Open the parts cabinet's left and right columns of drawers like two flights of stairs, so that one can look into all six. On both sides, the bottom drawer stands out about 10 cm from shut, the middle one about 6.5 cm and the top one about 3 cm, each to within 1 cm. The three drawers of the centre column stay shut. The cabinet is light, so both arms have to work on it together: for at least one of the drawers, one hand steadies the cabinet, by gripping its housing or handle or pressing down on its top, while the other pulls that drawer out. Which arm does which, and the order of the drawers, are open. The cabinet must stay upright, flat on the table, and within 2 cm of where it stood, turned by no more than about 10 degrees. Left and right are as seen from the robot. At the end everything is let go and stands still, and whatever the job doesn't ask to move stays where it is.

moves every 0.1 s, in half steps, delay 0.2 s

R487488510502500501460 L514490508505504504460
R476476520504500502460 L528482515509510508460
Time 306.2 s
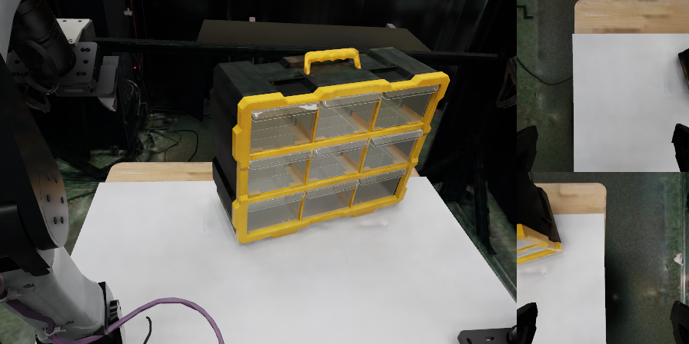C538 R616566388497588547600499507090 L439566372495589545600501510090

R455458533507500503464 L548466525517516512465
R444450537509500504485 L558452532525518513485
R455462524505502504492 L543450527526512511492
R454466521505502504500 L544442528530510511500
R450468519504498506500 L550436531535512511500
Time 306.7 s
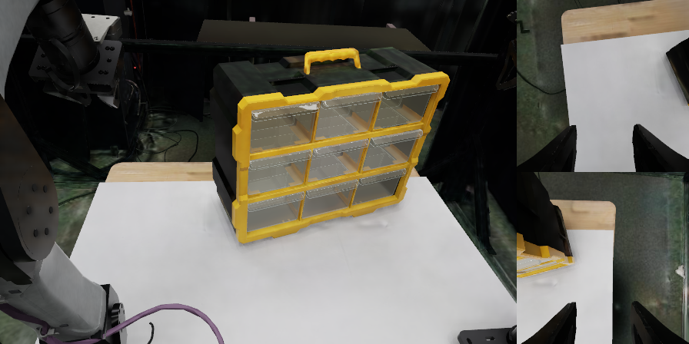C538 R608559394495585552599499511036 L447564375497587549600505498037

R443466521507496505500 L554432530535514509500
R440468526508494506500 L561426529539514506500
R438470532507492505500 L561424529539512506500
R443470536507492505500 L560426527540512504500
R440476546507490503500 L563424526540514502500
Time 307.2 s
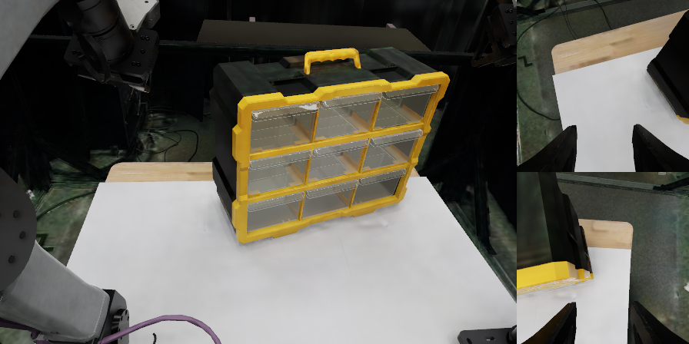C538 R597552400489582556599501516036 L459558378499580560598512486036

R441482549505490502500 L564422524541514501500
R443484549504490500500 L565424522539514500500
R444490554504490500500 L568426519538514497500
R442500553503490497500 L570426515539514495500
R443506549503490497500 L571426514539514495500
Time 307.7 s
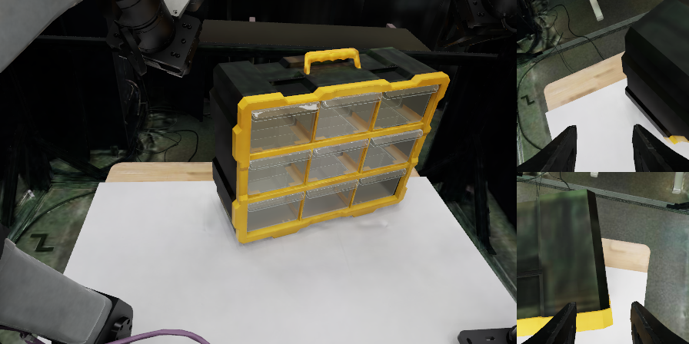C538 R584548409483579559597502525036 L474551381507569572595519473036

R450514544503490497500 L574428511537514495500
R462518536503492499500 L577434510537514495500
R469516530504494500500 L577440508536516494500
R477514523504496500500 L582448508535516496500
R482516516 L583456506534516497500
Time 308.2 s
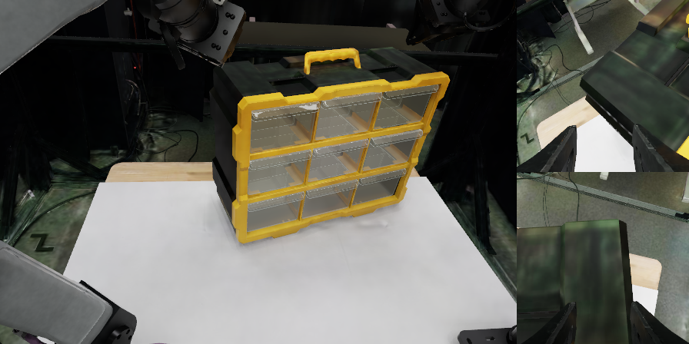C538 R575551417480579557595501531036 L491543381518556581590524463036

R489518510 L585460505533518499500
R492512508 L586468507532516501500
R493506506 L589476506531516503500
R494500504 L590480505529516504500
R495500502 L588488504530516507500
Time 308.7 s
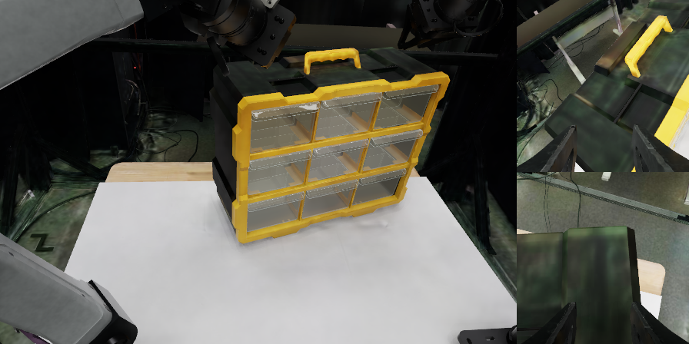C538 R573554419480579558595501532036 L508539379530544584583531454036

R496500500 L586492503530516507500
R496500500 L585498500530516507500
R496500500 L588502499529514508500
R496500500 L589502497531512509500
R496500500 L587502497531512509500
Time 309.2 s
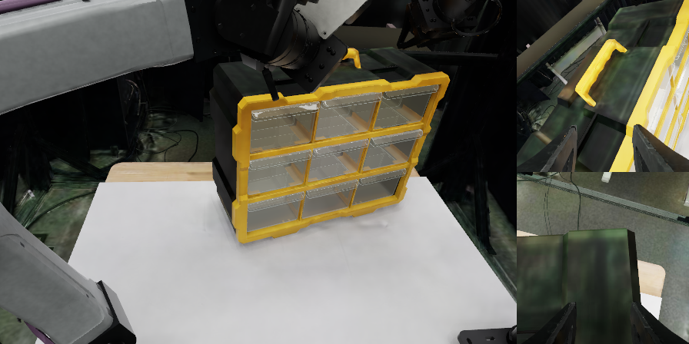C538 R573554420480579558595501532036 L525544377539537584572544447036

R496500500 L584506498531512509500
L582508497533510510500
L580510496533508510500
L581514494533508510500
L580518498533506510500
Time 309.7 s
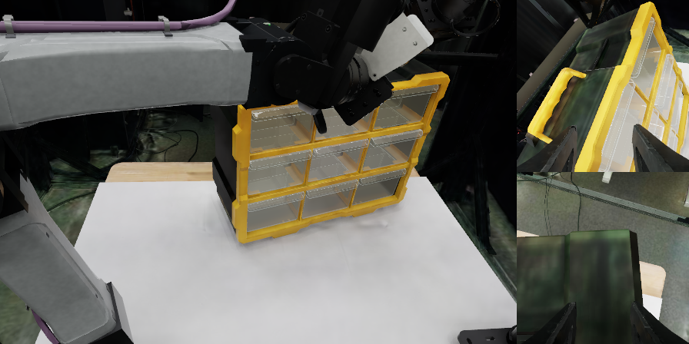C538 R572554420480579558594500533036 L542551375545530584560560447036

L575518498533504510500
L574522502532502512500
L570526505532500512500
L565526507532498512500
L559534511531496514500
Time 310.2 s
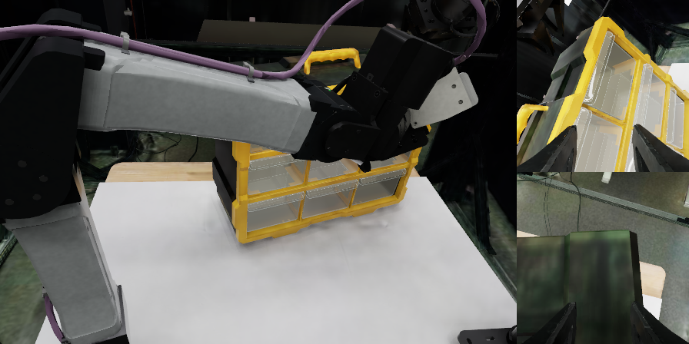C538 R572554420480579558595500533036 L556560373547524585548574453036

L553540513531496514500
L550542515531494514500
L543546521528492515500
L540548524528490515500
L534548526527490514500
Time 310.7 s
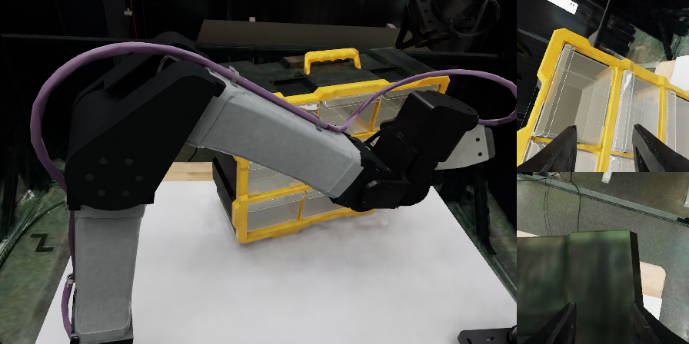C538 R572554420480579558595500533036 L568573375544517588536587465036

L529546528527490514500
L527542529527488512500
L524538530526488509500
L517538531525488509500
L510540531524486510500
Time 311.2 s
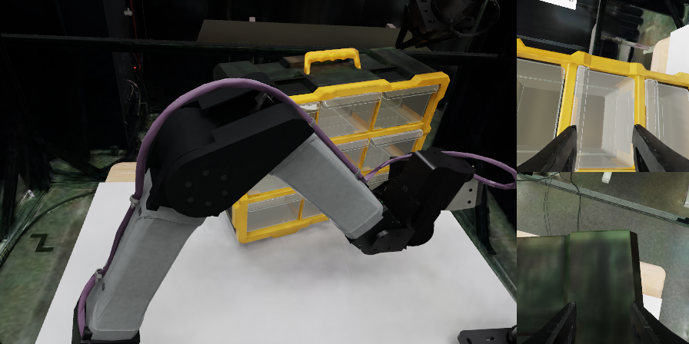C538 R572554420480579558594500533036 L574593379537513592517596479036

L507538529523486508500
L504518526519488502500
L498512525515490500500
L496504524514490498500
L498508525514492498500
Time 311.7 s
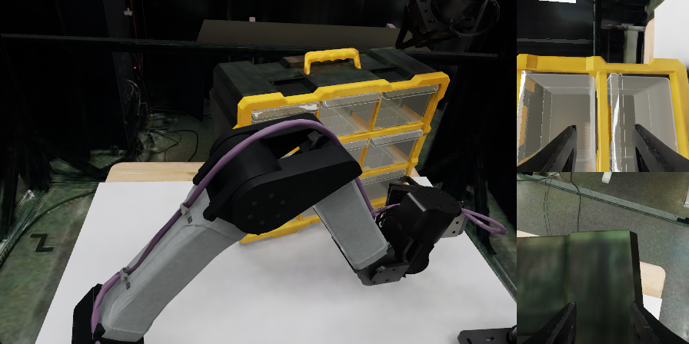C538 R572554420480579558594500533036 L575608383531509595504599490036

L497514523512492499500
L498512519509494500500
L498502519508494497500
L500496520510494493500
L498496519508494492500
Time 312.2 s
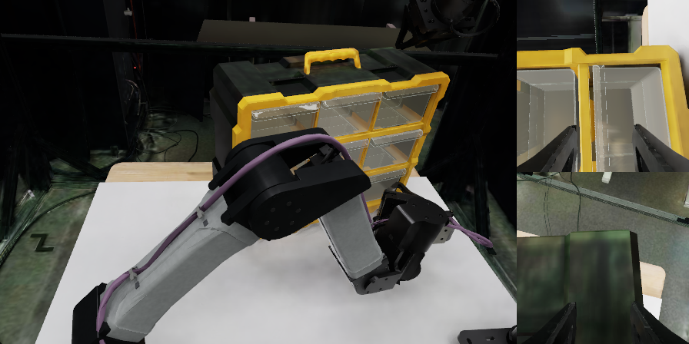C538 R572554420480579558594500533036 L574614385527506596498600494036

L497500521507496494500
L496502518506496496500
L496500518505496493500
L501498513505498493500
L504494511504498491500
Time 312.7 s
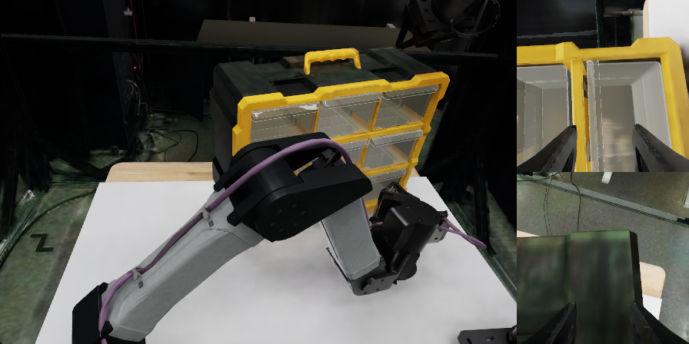C538 R572554420480579558594500533036 L573615388526504597496600497036

L505492509504498491500
L506492507504498491500
L506492507504498491500
L506492507503498493500
L506492507503498493500
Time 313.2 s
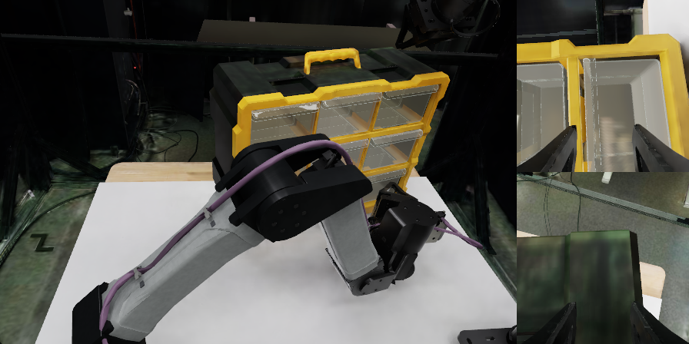C538 R572554420480579558594500533036 L572616388525504597496600497036

L506492507503498493500
L504492506503498493500
L504492506503498493500
L504492506503498493500
L504492506503498493500
L504492506504498491500
L504494506503498493500
L502496505
L500496504
L500496504
L500498504
